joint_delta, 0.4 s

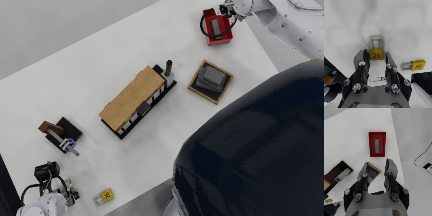R joints -27 -54 59 -82 -53 42 84, 529 -348 207, 32 -13 -94, -40 -92 -1, 42. L joints 65 -52 -78 -84 55 -11 -69, 348 380 14, 13 -4 -99, -27 -96 0, 42. Camera 260 71 1023, 16 -10 -98, -54 -84 0

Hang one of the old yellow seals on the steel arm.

R500500500500500500500499 L499507506500495505503458
